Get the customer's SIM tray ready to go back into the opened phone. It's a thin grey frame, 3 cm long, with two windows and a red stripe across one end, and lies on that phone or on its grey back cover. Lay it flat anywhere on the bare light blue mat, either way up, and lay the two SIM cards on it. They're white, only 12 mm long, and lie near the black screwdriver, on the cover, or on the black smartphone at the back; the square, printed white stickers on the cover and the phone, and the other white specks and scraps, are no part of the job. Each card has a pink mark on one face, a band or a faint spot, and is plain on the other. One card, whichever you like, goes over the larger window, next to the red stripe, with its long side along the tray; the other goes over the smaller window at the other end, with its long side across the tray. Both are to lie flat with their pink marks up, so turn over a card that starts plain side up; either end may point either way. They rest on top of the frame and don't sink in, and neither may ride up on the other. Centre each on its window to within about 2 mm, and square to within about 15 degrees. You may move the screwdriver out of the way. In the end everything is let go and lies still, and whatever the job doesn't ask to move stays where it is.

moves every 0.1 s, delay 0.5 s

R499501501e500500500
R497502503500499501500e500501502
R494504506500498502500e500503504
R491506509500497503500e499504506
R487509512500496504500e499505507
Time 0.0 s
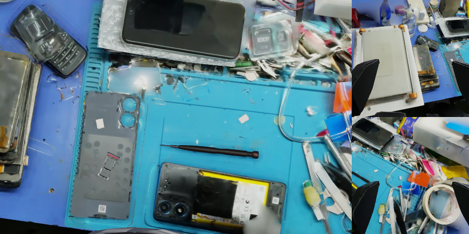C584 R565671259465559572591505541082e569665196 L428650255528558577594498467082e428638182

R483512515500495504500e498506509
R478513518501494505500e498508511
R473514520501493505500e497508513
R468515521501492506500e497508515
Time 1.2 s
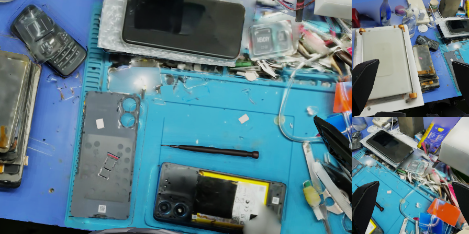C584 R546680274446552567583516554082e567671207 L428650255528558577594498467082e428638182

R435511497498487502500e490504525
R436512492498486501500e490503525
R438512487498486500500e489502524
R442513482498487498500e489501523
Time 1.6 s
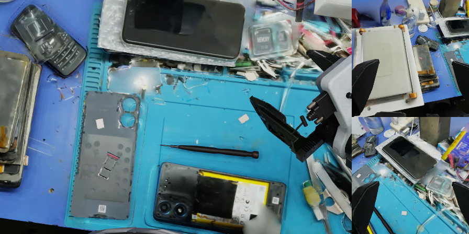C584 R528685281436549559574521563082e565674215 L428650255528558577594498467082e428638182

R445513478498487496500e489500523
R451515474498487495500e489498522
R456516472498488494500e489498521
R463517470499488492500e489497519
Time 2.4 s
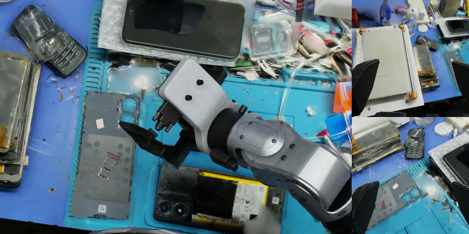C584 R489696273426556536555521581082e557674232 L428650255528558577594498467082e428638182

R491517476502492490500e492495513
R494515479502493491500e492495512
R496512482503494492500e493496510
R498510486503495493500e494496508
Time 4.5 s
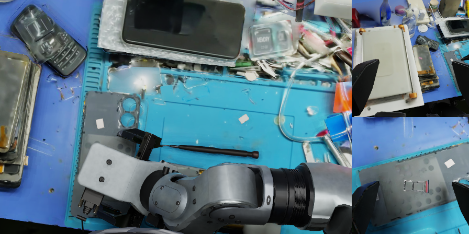C584 R481713254441577525539500592082e550671244 L428650255528558577594498467082e428638182

R502505501501502500494
R502506501
R503507501500502499500
R503507501
R503507501500502499500
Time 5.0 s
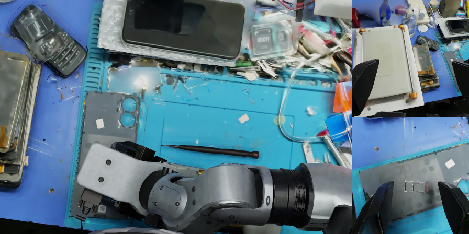C584 R480713254441577525539500592047e550671244 L428650255528558577594498467082e428638182

R503507501
R503508501
R502507501
R503507500
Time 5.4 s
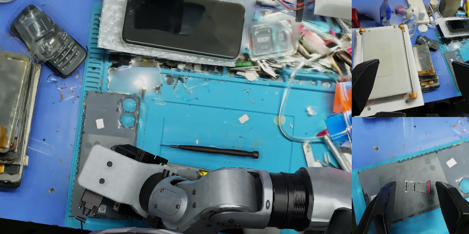C584 R480714254441576526541500591044e550671243 L428650255528558577594498467082e428638182

R503506500
R502504500
R502503501
R502503500
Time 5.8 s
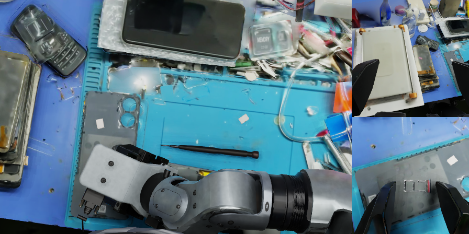C584 R480715254441576527542500591044e550672242 L428650255528558577594498467082e428638182

R502503500
R502503500
hold
hold
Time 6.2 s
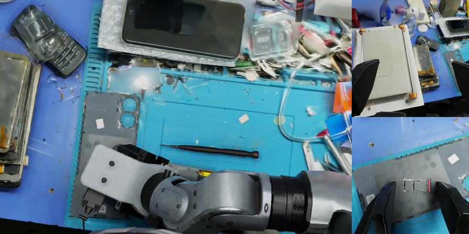C584 R481716254441576527542500591044e550672242 L428650255528558577594498467082e428638182

R501502500
R501503500
R500500500
hold
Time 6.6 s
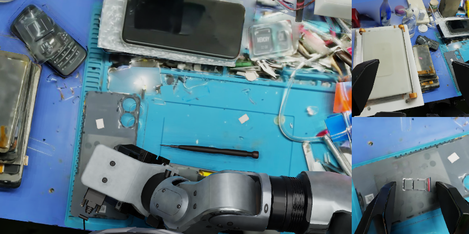C584 R481716254441576527542500591044e550672242 L428650255528558577594498467082e428638182

hold
hold
hold
R500501500
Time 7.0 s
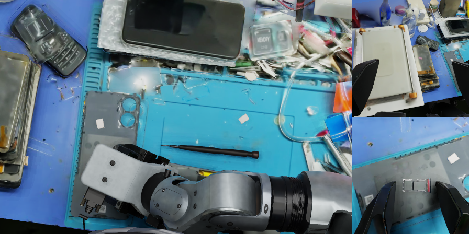C584 R481716255441576528542500591044e550672242 L428650255528558577594498467082e428638182

R500502500
R500502500500500501482
R501502501500500500482
R500502499500499500490
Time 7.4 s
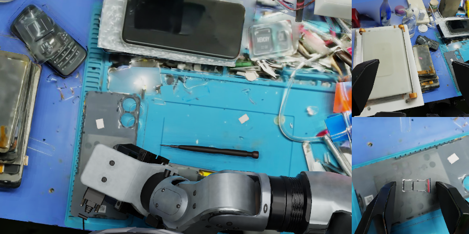C584 R481716255441576528542500591044e550672242 L428650255528558577594498467082e428638182

R500502498
R500502498
R501502498
R501498498500500500506
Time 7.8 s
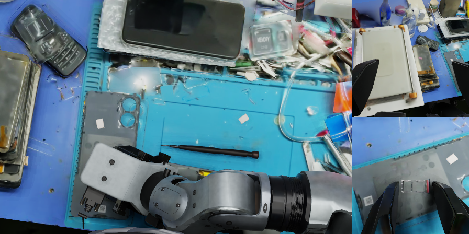C584 R481716255441576528543500590033e550672242 L428650255528558577594498467082e428638182

R501494498
R502488499500496500500
R502481501499492501500
R503481504500490502500
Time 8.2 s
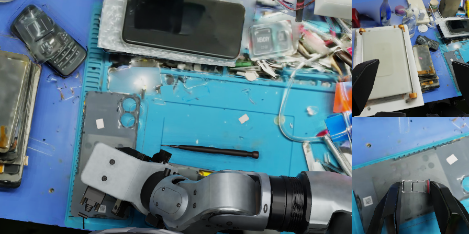C584 R481716255441576528543499591030e550672242 L428650255528558577594498467082e428638182

R505486503500490502500
R505491504500491502500
R503491505501492503500
R502491504501493503500
R502491504501494503500
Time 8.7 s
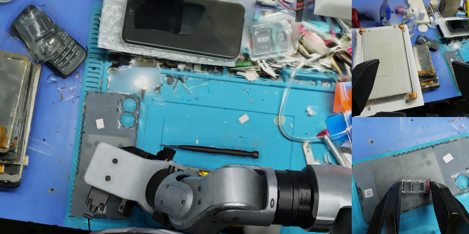C584 R482714255441577524537499593030e552670244 L428650255528558577594498467082e428638182

R499492503501495503500
R499494504501496502500
R500494504501496502500
R502494506502496502500
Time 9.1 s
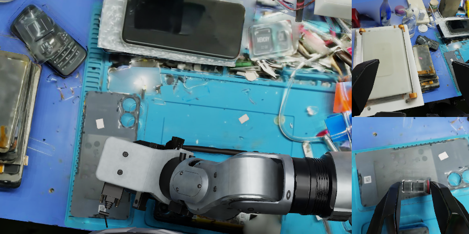C584 R486712256439578517527500596030e555665247 L428650255528558577594498467082e428638182

R502495506502496502500
R500494505502496503500
R500494505502497502500
R500495506502497502500
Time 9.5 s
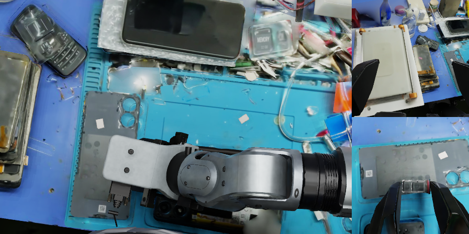C584 R487711256438577512521501598030e557662247 L428650255528558577594498467082e428638182

R500495506502497502500
R501495507502497502500
R501495507502497502500
R501495506502497502500
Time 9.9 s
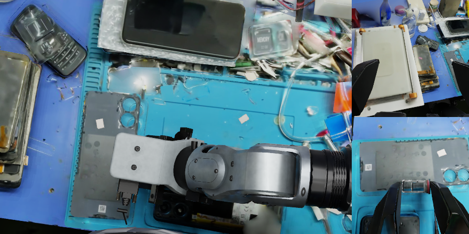C584 R489710257437577510517502599030e559660248 L428650255528558577594498467082e428638182

R501495506502497502500
R501495506502497502500
R500495507502497502500
R499495506502498502500
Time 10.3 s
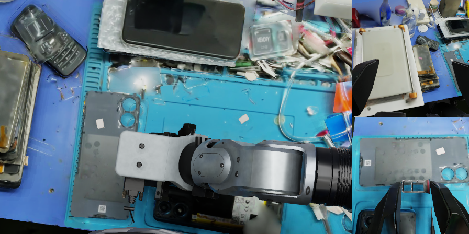C584 R490710257437577507513502599030e560659248 L428650255528558577594498467082e428638182

R498495506
R498496505
R498496505
R498496505
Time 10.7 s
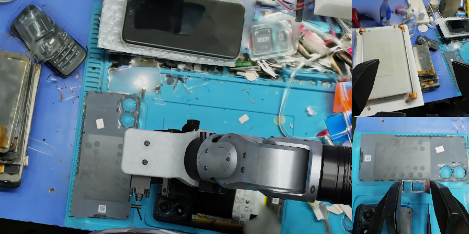C584 R491710258436577505510502600030e561657248 L428650255528558577594498467082e428638182

R498496505
R498496504
R498497503
R499498502
